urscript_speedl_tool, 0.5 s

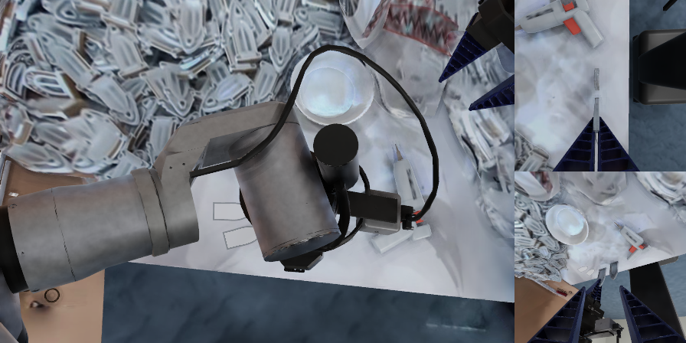R 319 613 243, -34 92 -18, 78 17 -60, 46. L 170 756 102, 34 94 -3, -8 0 -100, 6. Camera 832, 14 97 22, 99 -14 0

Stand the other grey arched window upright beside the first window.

speedl(in_tool([0.000, 0.000, 0.000, 0.00, 0.00, 0.00]), a=5) # right
rq_move(140) # right
speedl(in_tool([0.008, 0.001, 0.003, 0.00, 0.00, 0.00]), a=5) # left
rq_move(255) # left
